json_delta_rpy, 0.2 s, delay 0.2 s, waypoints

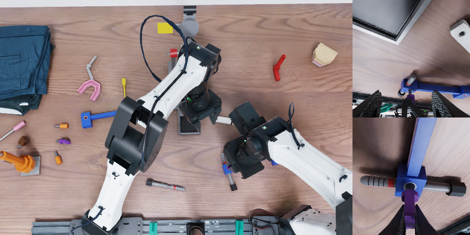R 170 -99 51, -14 27 -95, -89 -45 0, 8. L 286 -30 78, -42 -24 -87, 51 -86 -1, 45. Camera 22 55 891, 33 0 -94, -1 -100 0

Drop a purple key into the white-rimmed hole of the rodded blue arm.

{"right": {"position": {"x": -1.8, "y": -4.4, "z": -10.8}, "rotation": {"roll": -1.9, "pitch": -0.8, "yaw": 0.4}, "grip": 0.00}, "left": {"position": {"x": 0.3, "y": 0.2, "z": 0.7}, "rotation": {"roll": 0.0, "pitch": -0.1, "yaw": 0.0}, "grip": 0.51}}
